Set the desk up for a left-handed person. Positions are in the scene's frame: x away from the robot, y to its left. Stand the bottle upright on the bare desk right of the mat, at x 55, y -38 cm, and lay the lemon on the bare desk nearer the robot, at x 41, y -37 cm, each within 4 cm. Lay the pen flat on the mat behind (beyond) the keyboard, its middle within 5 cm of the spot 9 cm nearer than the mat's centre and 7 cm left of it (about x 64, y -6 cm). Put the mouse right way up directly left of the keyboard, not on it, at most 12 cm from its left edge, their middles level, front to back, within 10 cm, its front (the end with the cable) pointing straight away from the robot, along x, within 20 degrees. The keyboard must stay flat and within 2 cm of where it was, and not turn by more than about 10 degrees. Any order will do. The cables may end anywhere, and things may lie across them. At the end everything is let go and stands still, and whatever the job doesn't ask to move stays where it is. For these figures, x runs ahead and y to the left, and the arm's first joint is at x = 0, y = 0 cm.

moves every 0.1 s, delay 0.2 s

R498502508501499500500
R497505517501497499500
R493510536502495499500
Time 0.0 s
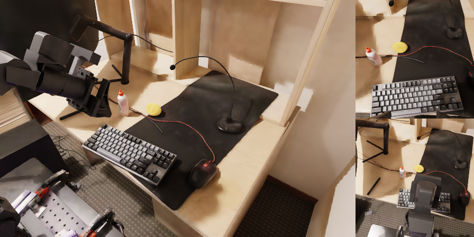C541 R441598373545566560580501440073

R491518552503493499500
R490524567504491498500
R491524575505491497500
R491522580507491496500
R491518583509491495500
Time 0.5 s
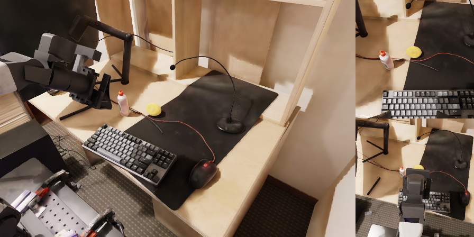C541 R436605392537564568587501451073

R493517582510491495500
R495517580510491495500
R498519567509493496500
R500521554507493496500
R501520537505494497500
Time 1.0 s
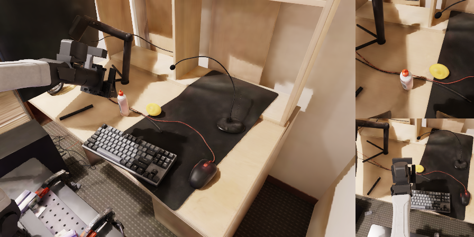C541 R432614423530557577593501463073

R501518529504495497500
R500515522503496498500
R499514518502496498500
R498511512501496499500
R498509508500497499500
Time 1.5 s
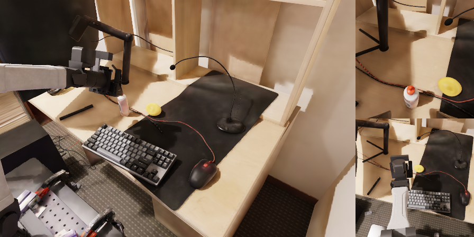C541 R433620432528552580594500466073

R497508506
R497509505
R497509504
R497510504
R497510503
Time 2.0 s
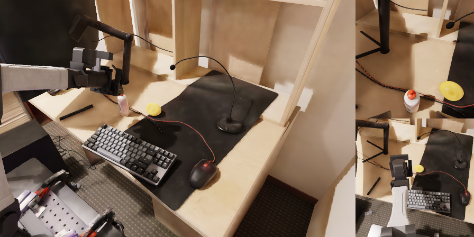C541 R433620434528551581595500467073

R498507501
R499503500
hold
hold
hold
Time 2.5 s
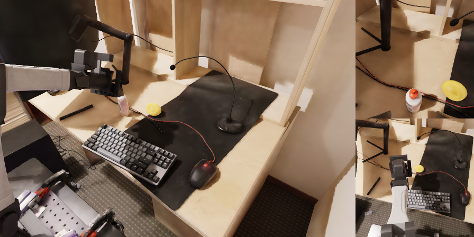C541 R432623434527552581595499469073

R501507504
R502514508
R504525514
R504532517
R505533518500500500482
R505527518501500500482
R504514514502500500492
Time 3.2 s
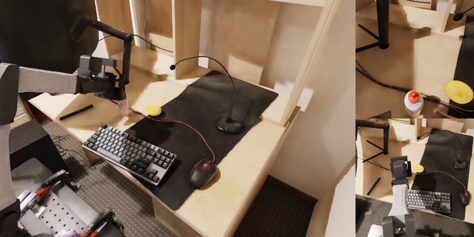C541 R434633439526554580595499469064

R504508514503500499508
R504505513504500499500
R504507512503500499500
R503511509
R502510506
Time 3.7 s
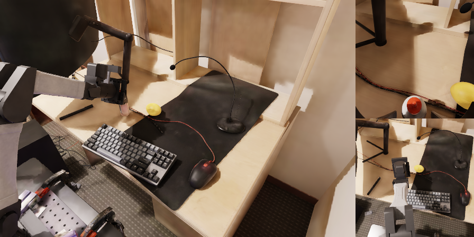C541 R435639444526552581595500469056

R502508505
R502506505
R502506506
R502508506
R502508505
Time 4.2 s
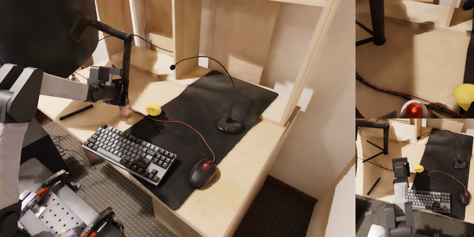C541 R436642445526552581595500469056

R501506503
R500504501
hold
hold
hold
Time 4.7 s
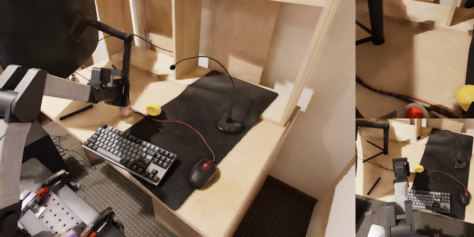C541 R436644447526552581595500469056

R500502500
R500502500
R500502500
hold
hold
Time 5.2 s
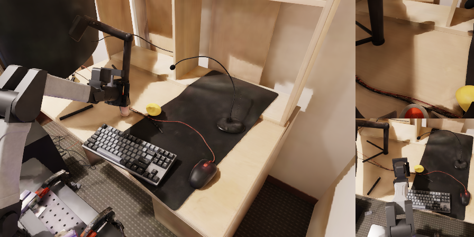C541 R436644447526552581595500469056

R500499500500500500471
R500499500500500500471
R500500499500500501484
R501500499500501500490
R501500499500501500490
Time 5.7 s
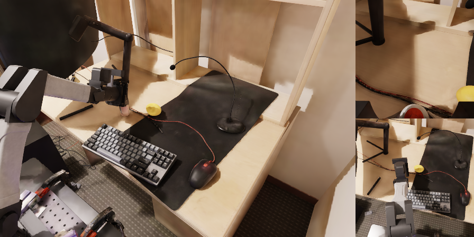C541 R436644447526552581595500470037

R501500499500501500490
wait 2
R501475500503500500490
R501451501506500499490
R508434495505502499490
R515417489506503498490
R536419476507507498490
R555433463507510497490
R571458449504513498490
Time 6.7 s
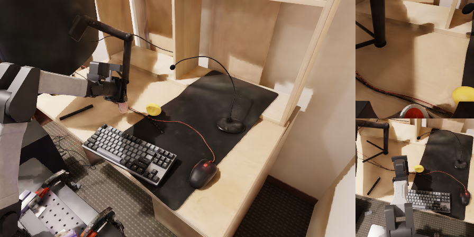C541 R437632445527551582595500469037

R574481441501514499490
R567494440498513500490
R559494444499511500490
R557498448499509500490
R558504450498509501490
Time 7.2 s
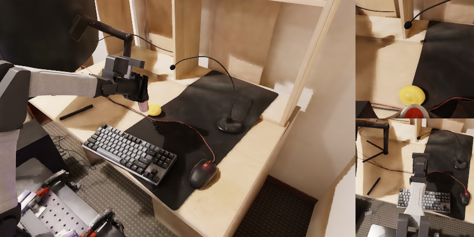C541 R468626424544551574586500449037

R561499449499509500490
R562497448499510500490
R562495450500510500490
R563493453500509499490
R563492454500509499490
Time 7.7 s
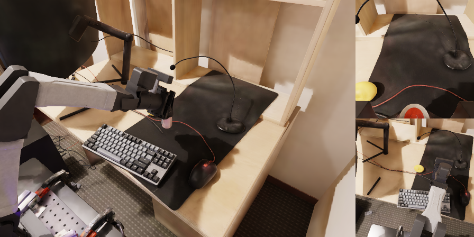C541 R494628403556552564576501434037

R563493453500509500490
R562494452500510500490
R562495451499510500490
R561496450499510501490
R561497450499510501490
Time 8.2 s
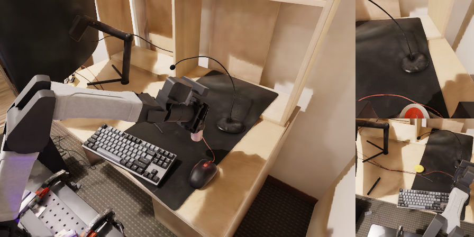C541 R521625383567551554563500422037

R559504450499510502490
R557511450499510502490
R539532463499506503490
R522550475498503503490
R505553489498500504490
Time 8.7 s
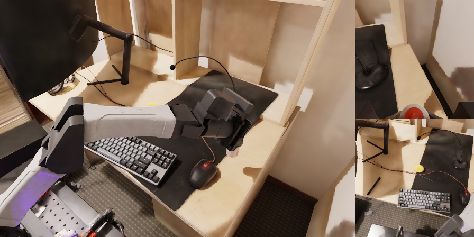C541 R548626363576549543549500413037

R501544500
R500528505
R503513506501498496490
R505500506502498494490
R502502504501498497490
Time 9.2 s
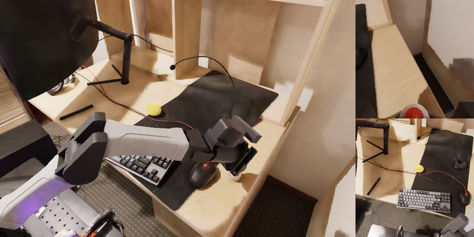C541 R549644358574555540547501412037

R501502503
R501501503
R501501503
R501500503
R500501502
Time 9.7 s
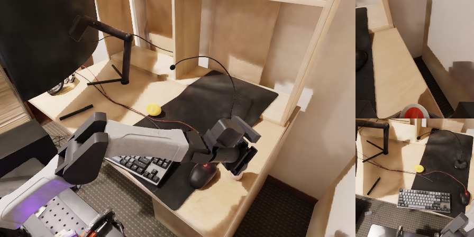C541 R549644359574554540547501412037

R500502502
R499503501
hold
hold
hold
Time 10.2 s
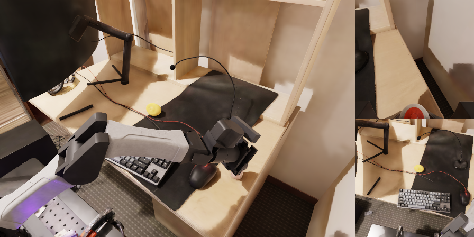C541 R550644359574552542549501413037

hold
R499500500500500500537
R499500500500500500537
R499500500500500500528
R498500499500500501507
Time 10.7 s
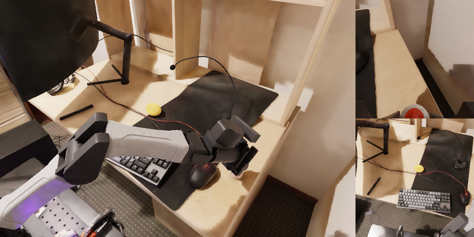C541 R550644360575552542549500413067

R492475495501501498500
R486451491502501494500
R469440483502500494500
R462425478503499491500
R455430501504490489500
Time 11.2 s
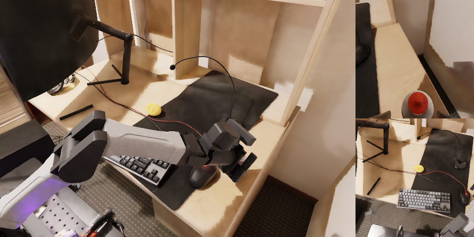C541 R542645358572556541549501413075

R451446526504480490500
R449469550503472492500
R444489566501466496500
R439510575500463500500
R438521574500463502500
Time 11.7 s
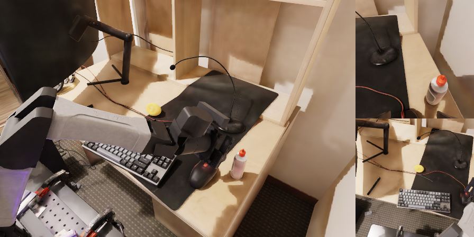C541 R523631366564550558567500426075

R441515568500464501500
R442512565500464501500
R442511564500464501500
R441508565500464501500
R443505566501464501500
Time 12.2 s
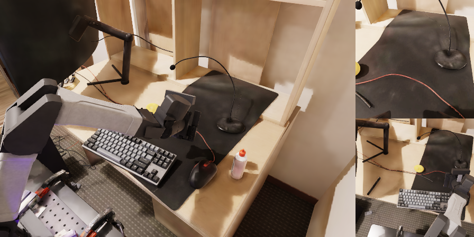C541 R498637396529550582594501466075

R444505565501464501500
R453509555500469501500
R460514544499473502500
R472516529498480503500
R481516520497484503500
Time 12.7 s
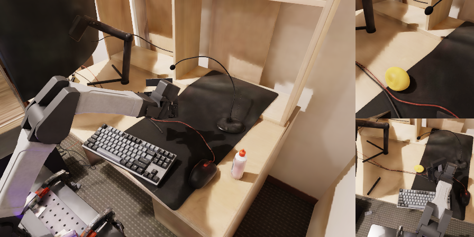C541 R478639424491547588599499510075

R488513511497489503500
R493510506498492502500
R495506501498495502500
R497504498498497502500
R498502498498498502500
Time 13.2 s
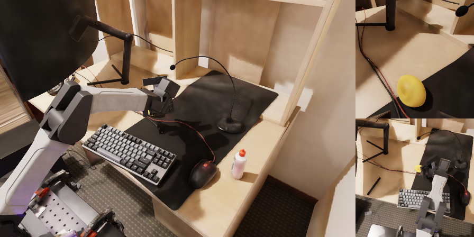C541 R474644431478547585597500525075

hold
hold
hold
hold
hold
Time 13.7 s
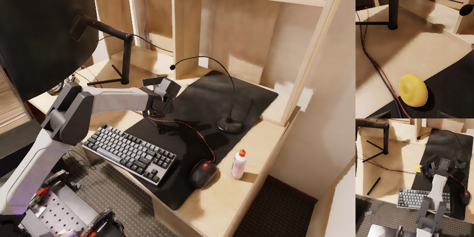C541 R473644431476548585596501527075

hold
hold
R501498500
R502498501
R501498501
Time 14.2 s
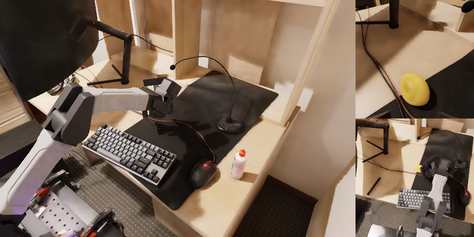C541 R473644430475549584596502527075

hold
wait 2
R498504506
R496508512
R493514520
R490517527
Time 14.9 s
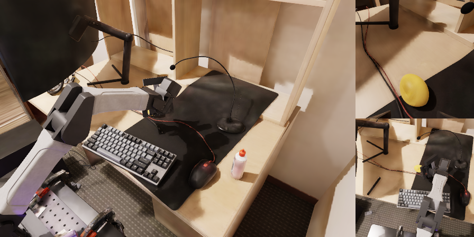C541 R473645431475548584596502527075

R489518530
R493515529
R500508521501503498500
R501506517501503499500
R501507515500503499500
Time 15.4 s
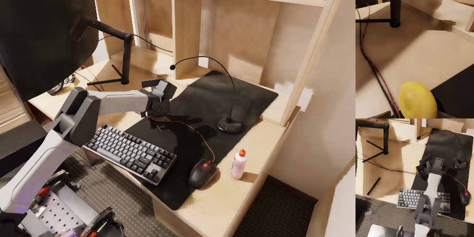C541 R468652440473548583595503530075

R501507515500503498500
R500507514500503498500
R500505511500503498500
R502504511500503498500
R503503511500503498500
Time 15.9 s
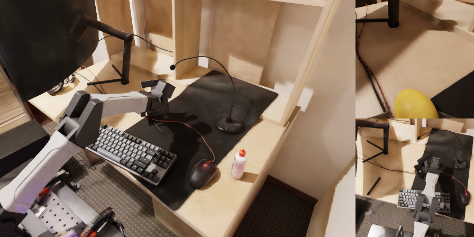C541 R467655444473548583595503530075

R503504511500503498500
R501506509499503499500
R501505506499503500500
R501504504499503500500
R502502502499503500500
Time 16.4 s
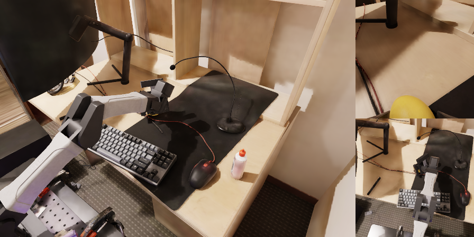C541 R467656448473547584596502529075

R502501502499503499500
R502501502499503499500
R502501502
R502501502
R501500502
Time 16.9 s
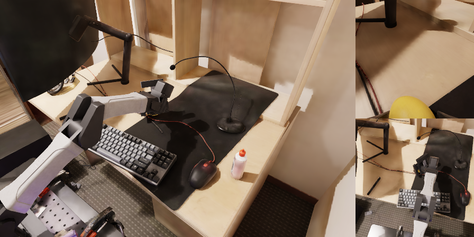C541 R467656448474548584596502528075

hold
hold
hold
R500500500500499500465
R500500499500499500465
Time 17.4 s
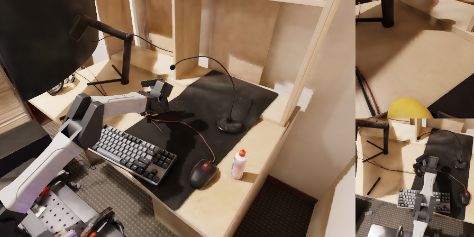C541 R467656448476548584596502526075

R500500499500500500478
R501500499500500500482
R501500499500500500482
R501500499500500500482
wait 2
R501470500503500498490
R501441501506499495490
R500422492506501495490
R500404485506502495490
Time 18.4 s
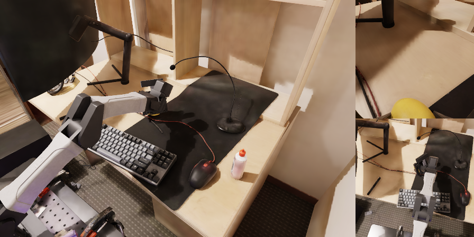C541 R467656448476549584596502527058

R512404466506509495490
R526414450507516495490
R541443432505524497490
R554465427505529497490
R558477428505531496490
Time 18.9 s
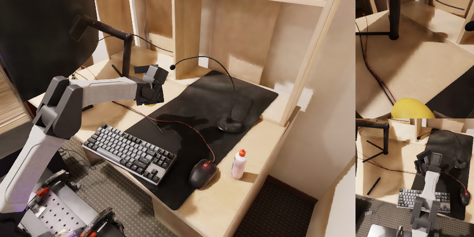C541 R468633433485549586599502516058

R554478431505531495490
R551471435506530493490
R551462436508529491490
R553457436508529490490
R554459433508529491490
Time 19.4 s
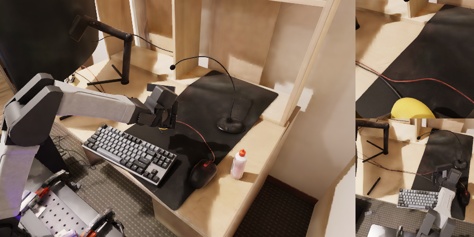C541 R486638400518553583597504477058

R554463430506530491490
R550467429505530493490
R548474428504529494490
R547478428503529495490
R546485426503529496490
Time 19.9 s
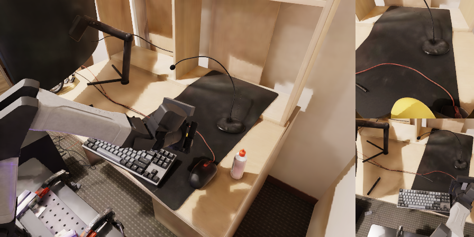C541 R505634371550551570581501441058

R546490426502529497490
R545496427502529497490
R544503429502528497490
R537521447502522496490
R529533464502516495490
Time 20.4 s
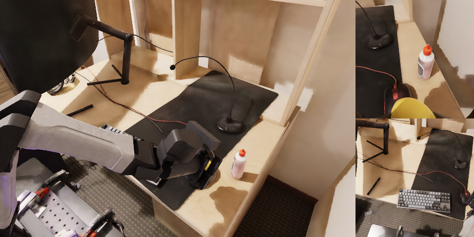C541 R521637340571552546554501416058

R520532484502509494490
R512529496502504495490
R509519502502502494490
R510509502502501493490
R510502502502501493490
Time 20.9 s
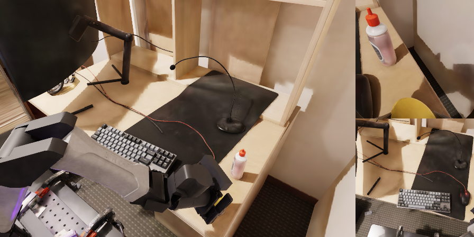C541 R526655329576555536542502409058

R509500503502501493490
R507497502502501494490
R504498502502501496490
R502497502502500497490
R502498502
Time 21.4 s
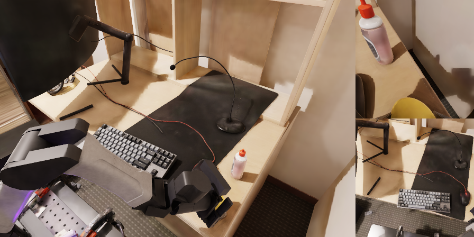C541 R528657329578551536541500409058

R502498502
R502498502
R501498502
R501498501
R501498501
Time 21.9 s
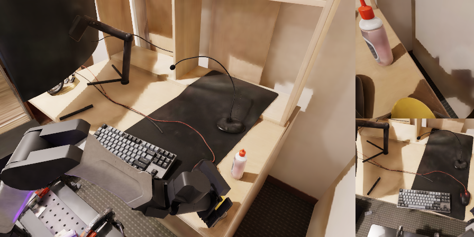C541 R528657330579549536541500409058

R501498501
hold
hold
hold
R500499501500500500516
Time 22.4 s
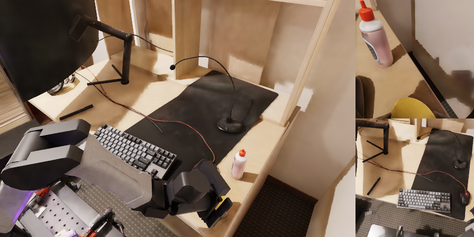C541 R529657330580549536541501409058

R500499501500500500516
R500499501500500500515
R499499501
R497480499500500499500
R495459498500500496500
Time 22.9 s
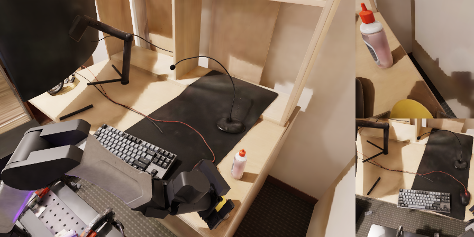C541 R529656330580548536541500409075

R486443494500500496500
R478430491500499497500
R475433512495492504500
R471447534489484514500
R472483552482478526500
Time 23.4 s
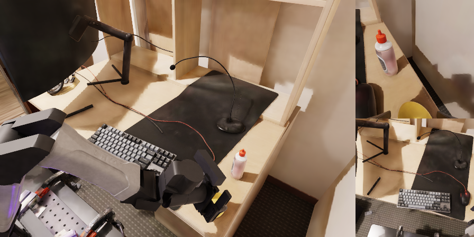C541 R525638330582544537542499409074

R467513567479473534500
R464536555479475535500
R459558535478479536500
R458563509481486532500
R467550495484490524500
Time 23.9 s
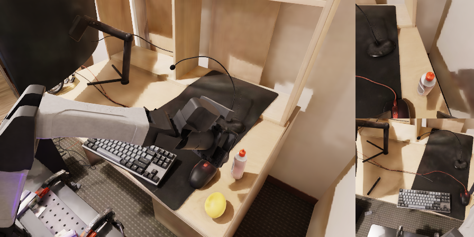C541 R524629358558565549568495427074

R477532490489494515500
R487518493493495509500
R493508493496497505500
R497504494497498503500
R497502496498498502500
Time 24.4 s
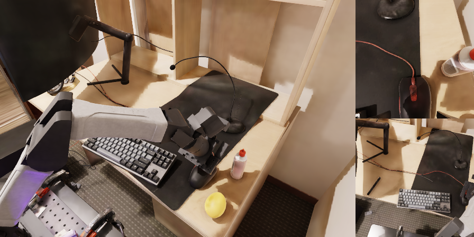C541 R517643357540581544574501432074

R497502497498498502500
R497502497498498502500
R497502496
R497502497
R497502498
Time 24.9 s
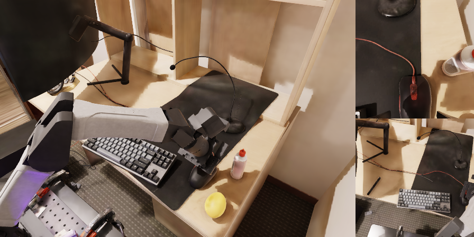C541 R516643357539581544574500433074

R498502499
hold
hold
hold
R502499500
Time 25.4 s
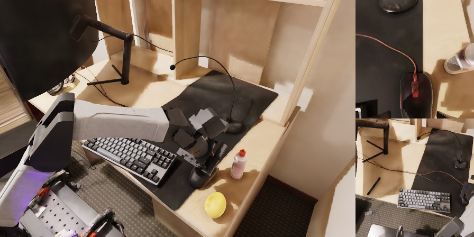C541 R515644356537583543575501434074

R502499500
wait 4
R503507499500499500500
R505515498500497500500
R505521498
R504521498
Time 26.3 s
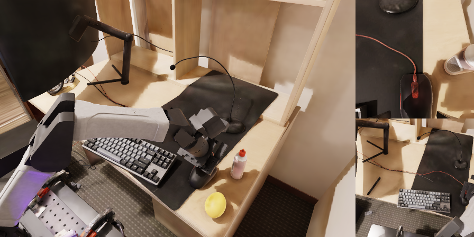C541 R516645357536583544576501435074

R504517499
R502514500
R502513500
R501514499
R500515499
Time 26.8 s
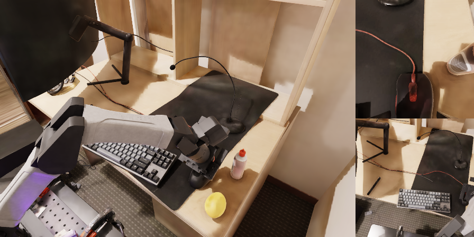C541 R517650356535582544577501436074

R499516499
R499516499
R499514499
R499511499
R499507499
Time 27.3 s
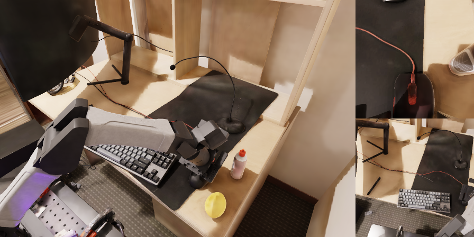C541 R517654356535582544577501436074

R499506499
R499506499
R498505498
R499503499
hold
